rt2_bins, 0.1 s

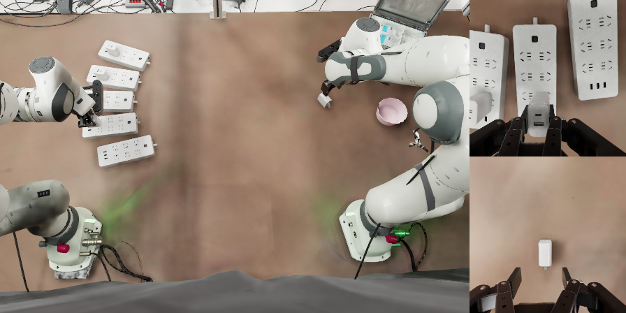R 493 -444 118, -2 1 -100, 54 -84 -2, 63. L 386 485 107, 0 0 -100, -99 -11 0, 29. Camera -169 -28 1210, 34 -2 -94, -3 -100 1

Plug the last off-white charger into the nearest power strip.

0 128 128 126 128 128 128 72 128 128 126 128 128 128 254
